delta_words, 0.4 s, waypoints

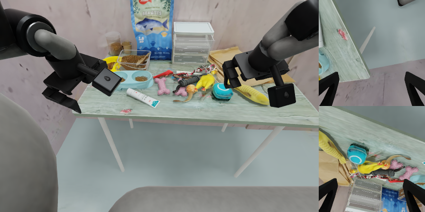R 230 265 355, 3 91 42, -96 14 -23, 89. L -182 272 300, 1 98 18, -40 17 -90, 89. Base. Camera 478, 0 72 70, 100 0 0

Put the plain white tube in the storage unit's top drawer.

R right 0 tipaway 0 L right 0 tipaway 0 close 1 B519496500
